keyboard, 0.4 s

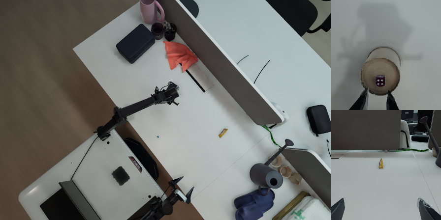R 135 1227 -267, 71 4 70, 70 4 -71, 88. L 21 1256 278, 19 94 29, 82 1 -57, 23. Camera 1383, 0 99 15, 100 0 0

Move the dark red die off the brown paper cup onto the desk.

L> d2 f9 w4 x1
